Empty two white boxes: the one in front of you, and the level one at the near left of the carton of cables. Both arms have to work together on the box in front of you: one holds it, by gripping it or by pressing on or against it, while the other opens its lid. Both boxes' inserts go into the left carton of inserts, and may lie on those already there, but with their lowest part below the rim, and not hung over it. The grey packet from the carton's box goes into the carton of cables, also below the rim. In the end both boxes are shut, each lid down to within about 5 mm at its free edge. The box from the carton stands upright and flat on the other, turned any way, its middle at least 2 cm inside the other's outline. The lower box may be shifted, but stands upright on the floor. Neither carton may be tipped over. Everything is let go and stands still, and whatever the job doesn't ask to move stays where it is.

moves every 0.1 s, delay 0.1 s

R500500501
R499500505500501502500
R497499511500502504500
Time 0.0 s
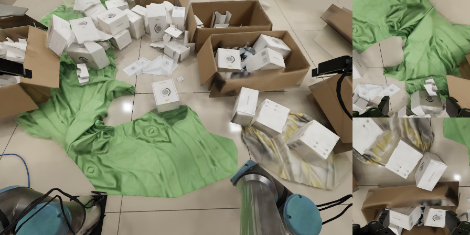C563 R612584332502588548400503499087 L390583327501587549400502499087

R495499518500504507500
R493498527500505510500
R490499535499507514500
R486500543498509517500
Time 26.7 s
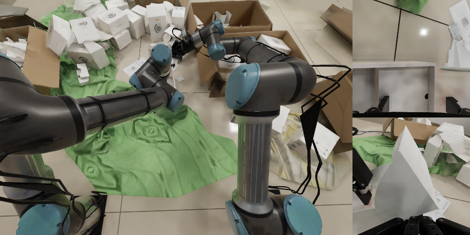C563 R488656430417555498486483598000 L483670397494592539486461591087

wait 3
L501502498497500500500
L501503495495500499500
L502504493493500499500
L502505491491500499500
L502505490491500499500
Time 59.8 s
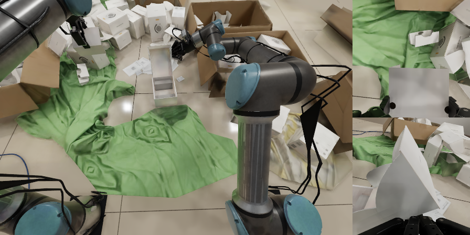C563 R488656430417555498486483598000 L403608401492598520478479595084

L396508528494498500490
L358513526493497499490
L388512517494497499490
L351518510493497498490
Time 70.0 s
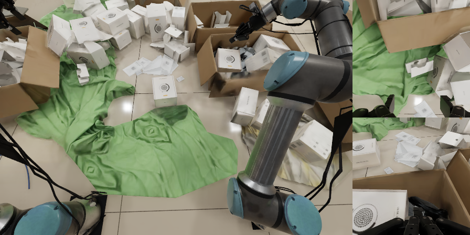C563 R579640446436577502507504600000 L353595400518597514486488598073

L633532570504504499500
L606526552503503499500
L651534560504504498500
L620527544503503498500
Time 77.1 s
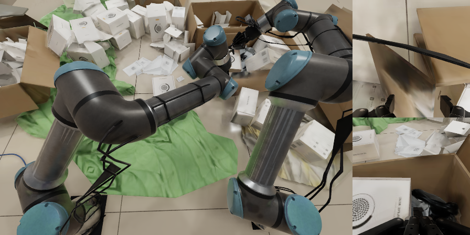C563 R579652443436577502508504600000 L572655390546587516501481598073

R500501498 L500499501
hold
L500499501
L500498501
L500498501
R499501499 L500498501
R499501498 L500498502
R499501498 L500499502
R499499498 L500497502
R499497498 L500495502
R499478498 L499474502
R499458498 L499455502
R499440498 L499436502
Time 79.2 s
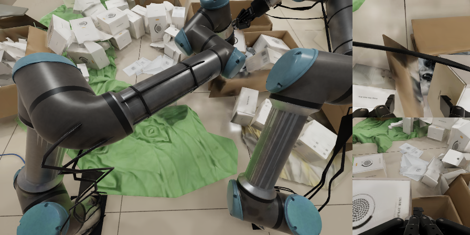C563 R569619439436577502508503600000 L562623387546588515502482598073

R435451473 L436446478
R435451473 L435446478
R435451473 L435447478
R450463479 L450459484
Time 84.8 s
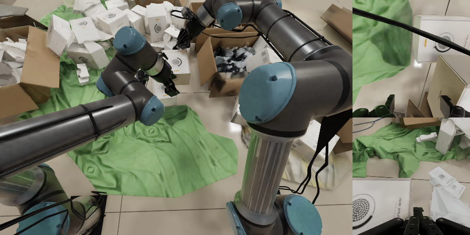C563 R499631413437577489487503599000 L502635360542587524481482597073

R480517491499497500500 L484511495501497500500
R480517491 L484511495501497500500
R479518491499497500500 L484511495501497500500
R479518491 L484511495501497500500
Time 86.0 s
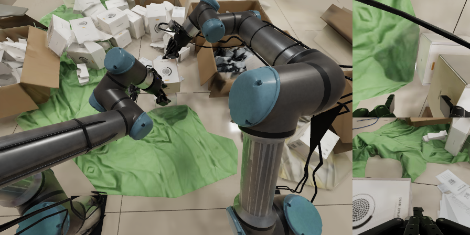C563 R486642409438577486482503598000 L492646356541587527476482595073

R488520494 L490515497
R491521495 L493516498
R494522496 L496518499
R496518497 L497514500
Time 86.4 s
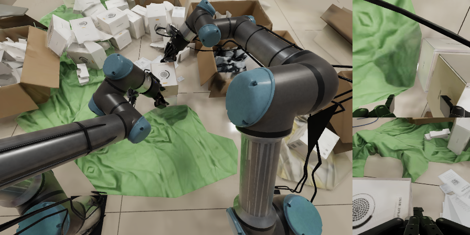C563 R483646408438577485481503598000 L490650355540587527475482595073

R497514497 L498510501
R498510500 L499505498
R498507502 L500502495
R502505503500500501500 L504503497505498506500
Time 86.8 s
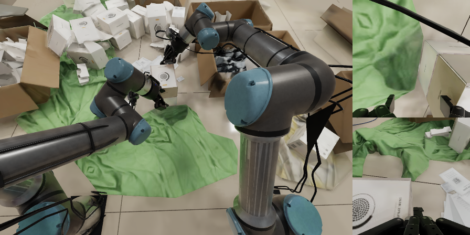C563 R483649408438577485480503598000 L490653355540588527474482595073

R506502504 L508505500509497512500
R510501504502501502500 L511506503513497517500
R513501504503501502500 L512506505514496520500
R511501502502501502500 L511505505513497517500
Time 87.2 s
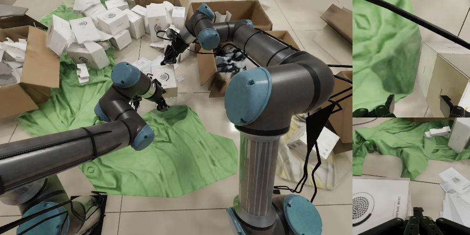C563 R483650408437576485480503598000 L491654355534589532474477594073

R511499502502501502500 L511504505512497517500
R510499501502501502500 L510504505511497516500
R510499501 L510504505511497515500
R508500501 L508503504509498512500
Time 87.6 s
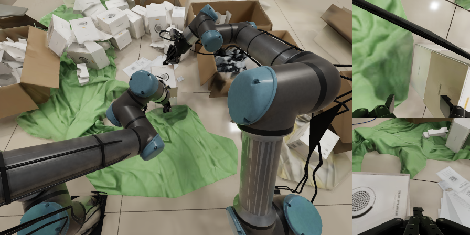C563 R486650409436576488482500598000 L494656356518589543477462589073

R508500501502501501500 L508503504508498511500
R507500501 L507502503508498511500
R507500501 L507502503508498511500
R507500501502501501500 L507502503507498510500
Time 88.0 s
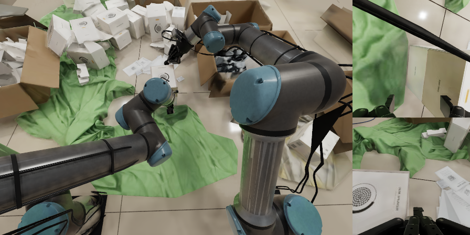C563 R488650410435575489482499598000 L495657357508587549479453586073

R506500500 L506502503507498509500
R506500500 L506502503506498508500
R505500500 L506502503506498508500
R505500500 L505501502505499507500
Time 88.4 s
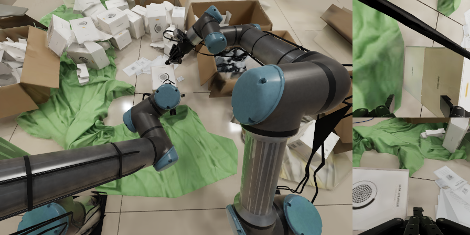C563 R490649410434575491483497599000 L497658358500584554482447583073

R505500500501500501500 L505501502505499507500
R504500500 L504501502504499506500
R504500500 L504501502504499506500
R504500500 L504501502504499505500
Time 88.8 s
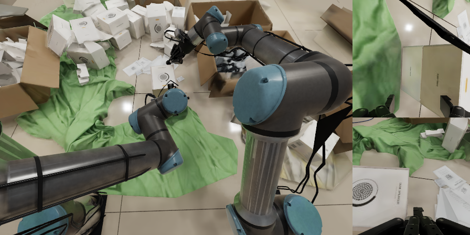C563 R491649410434575491483497598000 L498659359495582557485443580073

R504500500 L504501502504499505500
R503500500501501501500 L504500501503499504500
R502500499 L503500502503499503500
R502501498 L502499502
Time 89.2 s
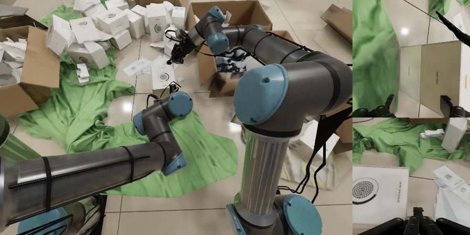C563 R492649410434574492483496598000 L498659359491580560486440579073

R501501498 L501499503
R501501497 L500499503
R501501497 L500499504
R501501496 L500499504
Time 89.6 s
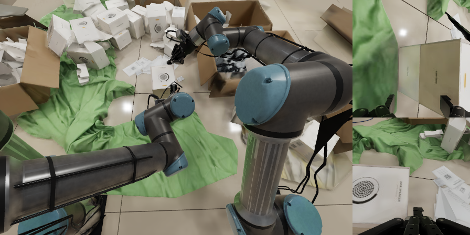C563 R492649410433574493484495599000 L499659360490579561487438578073

R501501497 L500499504
R500501498 L500499503
R500500498 L500498502
hold
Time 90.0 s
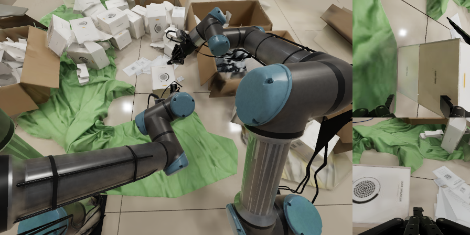C563 R492649409433574493484495599000 L499659360489579561487438578073

hold
R500501498
R500502498
R500502498
R500502498
R500502498
R500502498 L500494501502501500500
R499501498 L500490501504502500500
R499501498 L500485501506502501500
R499502498 L499481502507502501500
R499502498 L499479503508501501500
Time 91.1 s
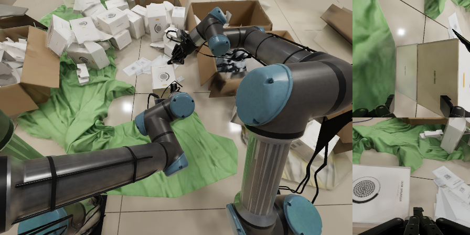C563 R492649409433574493484495599000 L499658361490577563488437576073

R499502498 L499478503508500501500
R499502498 L499477504508500501500
R499502498 L498477505508500501500
R499502498 L498477506508500501500
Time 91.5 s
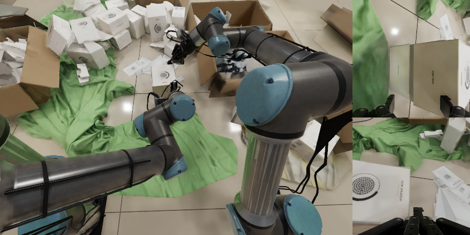C563 R492649409433574493484494599000 L499653361490573567490432573073

R499502498 L498477507509500501500
R499502497 L498477508509500501500
R499502497 L497477508509500501500
R499502497 L497477508509499501500
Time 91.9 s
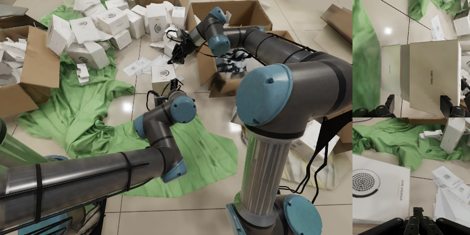C563 R493649410433574494484494599000 L499649363489569572490427568073

R498502497 L497477509509499501500
R498502497 L497478509508499501500
R498502497 L497478510508500501500
R498502497 L497479510508500501500
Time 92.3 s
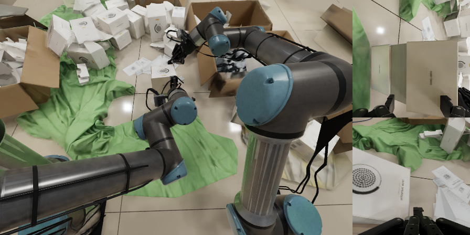C563 R493649410433574494484494599000 L498644365488563576491423563074

R498502497 L497479511508500501500
R498502497 L497479512508500501500
R498502497 L497480513508500501500
R499502497 L497480514508500501500
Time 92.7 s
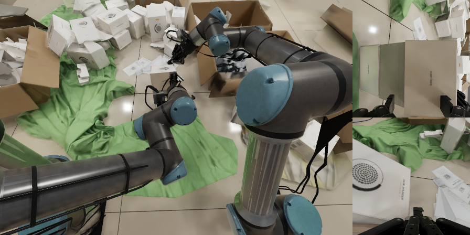C563 R493649410433574493484495599000 L498639367488558580492419558074

R499502498 L498481514508500501500
R499502498 L497480516506500501500
R499502498 L497478517503500501500
R499502498 L496477519
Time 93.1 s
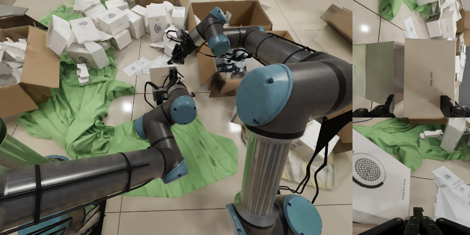C563 R493649409433574493484495599000 L497634371487553584492415552074

R499502498 L496477521
R499502498 L496477521496500499500
R499502498 L495477521493500499500
R499502498 L495478521490500499500
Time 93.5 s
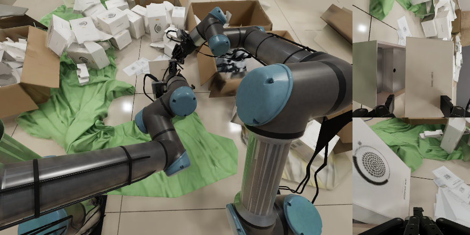C563 R493649409433574493484495599000 L497628376487553584492415552074

R499502498 L495479521488500499500
R499502498 L495481522488500499500
R499502498 L495482523487500498500
R499502497 L495485520489500498500
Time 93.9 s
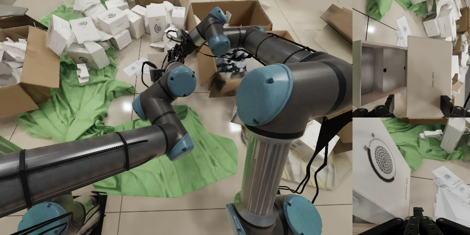C563 R493649410433574493484495599000 L496623381488560579491420559074

R498502497 L496489516491500499500
R499502498 L497492513493500499500
R499502498 L498495510494500500500
R499502498 L498496508495500500500
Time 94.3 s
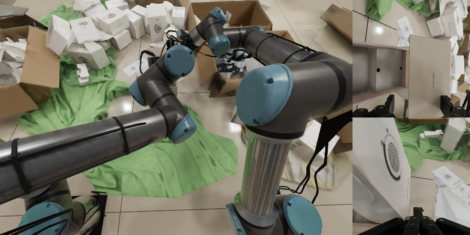C563 R493649409433574493484495599000 L495620385489566574490425565074

R499502498 L498497507496500500500
R499502498 L498498506497500500500
R499502498 L498499505497500500500
R499502498 L498499505
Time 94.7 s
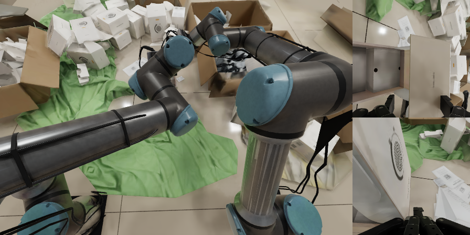C563 R493649409433574493484495599000 L495618387489569572490427568074

R499502498 L499500505497500500500
R499502498 L499500504
R499502498 L499501504
R499502498 L499501503497500500500
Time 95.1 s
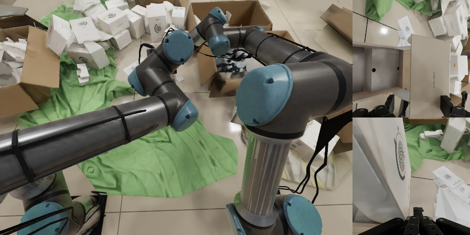C563 R493649409433574493484495599000 L495618389489570571490428569074

R499502498 L499501503
R499502498 L499501503
R499501499 L499501503
R499501499 L499501503498500500500
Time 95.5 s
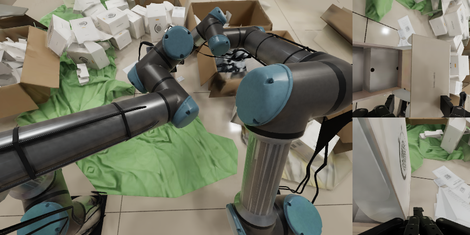C563 R493649409433574493484495599000 L494617390490571570489429570074

L499501503
L499501503497500500500
L499501502
L499501502
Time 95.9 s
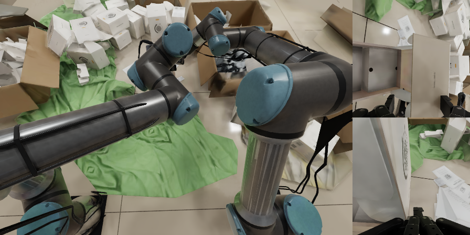C563 R493649409433574493484495599000 L494617391490572569489430571074

L499502501
L499502500
L500502500
L500503499
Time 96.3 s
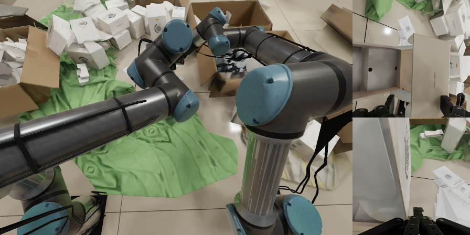C563 R493649409433574493484495599000 L494617391490572568489431572074

L500500500
hold
L500499500
L500498499
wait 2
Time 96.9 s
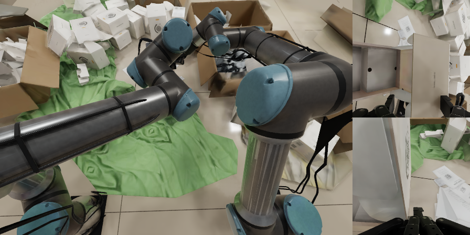C563 R492649409433574493484495599000 L494617392490573568489431572074

hold
hold
hold
R498491515501500505500 L497489514501500499514
R495481529503500510500 L494478529501501499514
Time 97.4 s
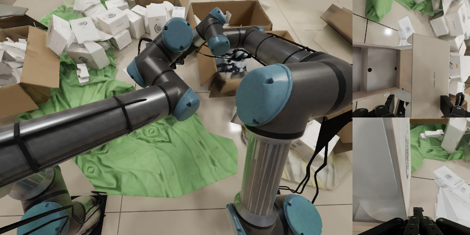C563 R492649409433574493484495599000 L494616391489573568489432572074

R493471543505500514500 L491469543502501499514
R493465552507501517500 L489464553501501500514
R493461557507501519500 L487461557
R493460559508501520500 L486460560501501500500
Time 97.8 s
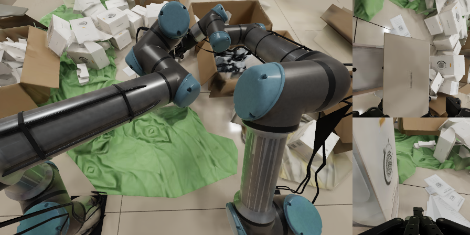C563 R490643417426567495485491598000 L492610400491572569489431571087

R495469546506501515500 L489469546
R497478532504500510500 L492479532
R499488518502500506500 L495489519
R500494509501500503500 L497495510
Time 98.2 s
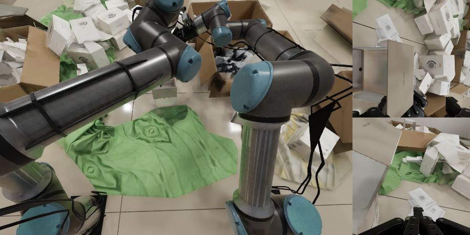C563 R488636429418557498487484598000 L490601411491572569490430571087

R501497505 L499499505
R501498503 L499501503
R502499502 L500501502
R502499501 L500502502
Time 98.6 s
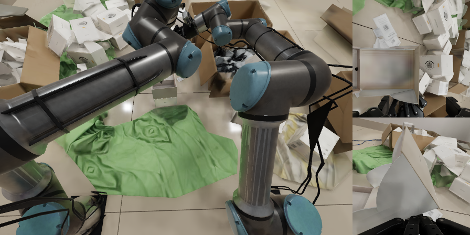C563 R488635430417555499487483598000 L489600413491572569490430571087

R502500501 L500502501
L499502501
hold
hold
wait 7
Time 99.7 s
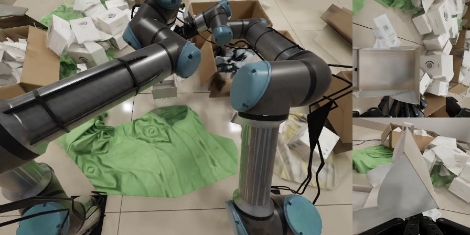C563 R489635431416555499487483598000 L489601413491572569490430571087

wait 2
L500511494498501500500
L499541479493501499500
L496578458486501499500
L491608436480501498500
L491592443483500498500
L487594437482500498500
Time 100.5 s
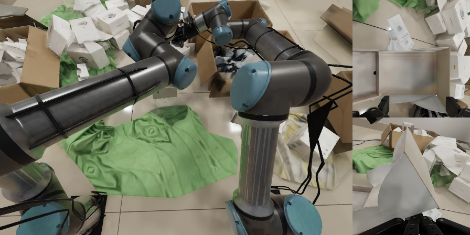C563 R489635431416555499487483598000 L488617405492578562490438577087

L487576446485499498500
L490554460489500498500
L493534473493500499500
L496517485497500499500
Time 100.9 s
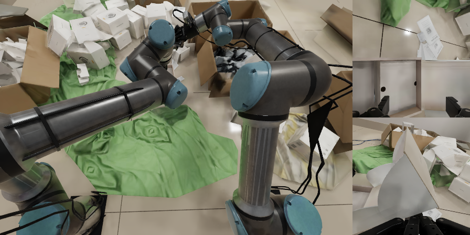C563 R489635431416555499487483598000 L486635393493585552489447584087

L499507492
L500502496
L501500498
hold
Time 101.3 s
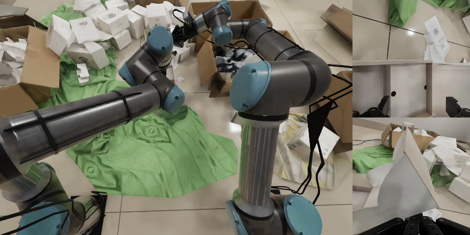C563 R489635431417555499487483598000 L484640390493587550489450586087

L501498499
L501498499
hold
hold
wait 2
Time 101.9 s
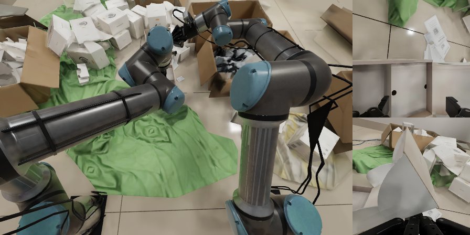C563 R489635431417555499487483598000 L485639390494586550489450586087

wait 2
L498504504498500500500
L498507507496499500500
L497510510495499500500
L497512512495499500500
L497512512495499500500
L497511512495499500500
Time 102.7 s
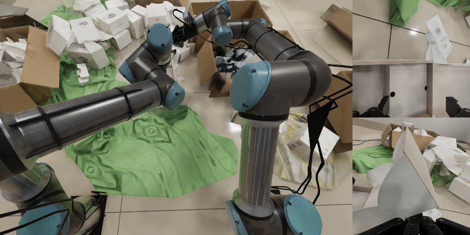C563 R489635431417555499487483598000 L484641391494588547488453587087

L498508509496500500500
L498508508497500500500
L499508507497500499500
L499508507
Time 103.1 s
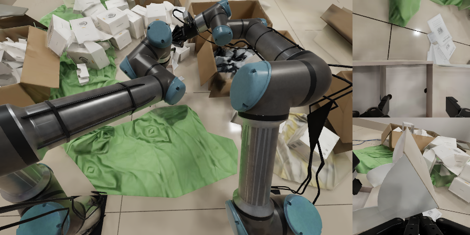C563 R489635431417555499487483598000 L484643393493590544488456589087

L499508507497499499500
L498508506
L498507506
L498507505498500500500
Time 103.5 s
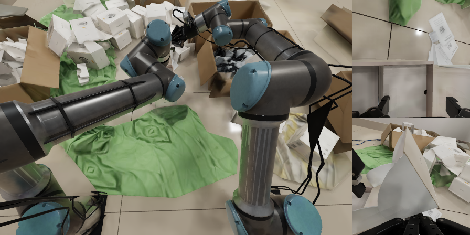C563 R489635431417555499487483598000 L484645395494591542487457590087

L499506505
L499506504
L499505504498500500500
L499505503
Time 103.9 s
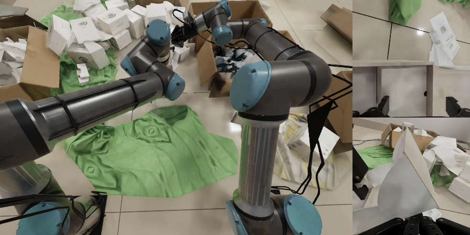C563 R489634431417555499487483598000 L483646396494591541487459590087

L499504503
L499505503
L500505502
L500505502
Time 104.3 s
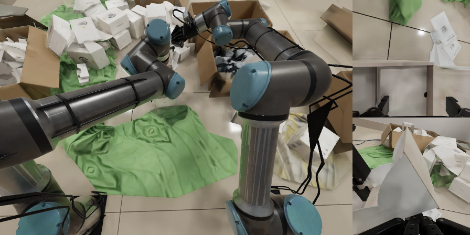C563 R489634431417555499487483598000 L483647396494592540487460591087

L500505502
L500505503
L499505503
L499505503499500500500
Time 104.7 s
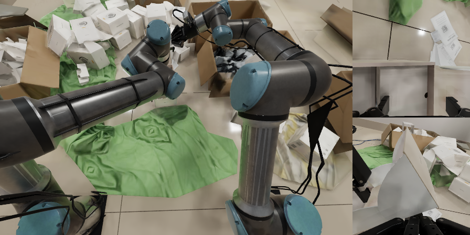C563 R489634431417555499487483598000 L483648397494592540487460591087

L499505502
L499504502
L500503502
L500503501
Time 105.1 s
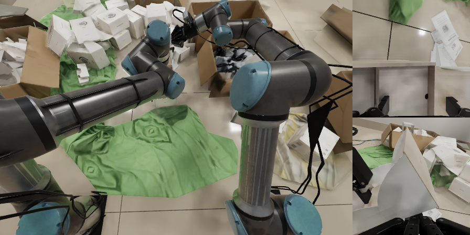C563 R489634431417555499487483598000 L483649397495592539487461591087

L500502501
L500502501
L500502501
L500502501
L499502501
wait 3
L500502498497499500500
L500504495495499500500
L500505493493500500500
L501505491491500499500
L501506490491500499500
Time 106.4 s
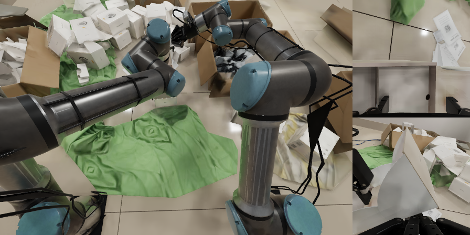C563 R489634431417555499487483598000 L483649397495593536486464592087

L501506489490500499500
L501507489491500499500
L501507489492500499500
L501507490492500499500
